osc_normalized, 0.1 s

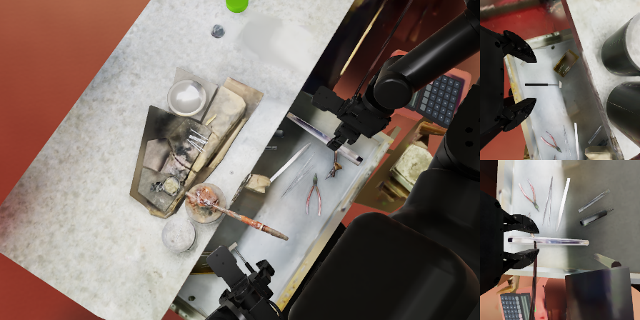R 112 -379 -153, 5 0 -100, -5 -100 0, 41. L 145 98 -65, 13 -5 -99, -34 -94 0, 91. Camera 212 8 875, 10 -17 -98, -86 -51 0

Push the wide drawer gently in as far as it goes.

[-0.020, 0.013, 0.010, 0.007, -0.024, 0.114, 0.21, 0.000, 0.000, 0.000, 0.000, 0.000, 0.000, -0.72]
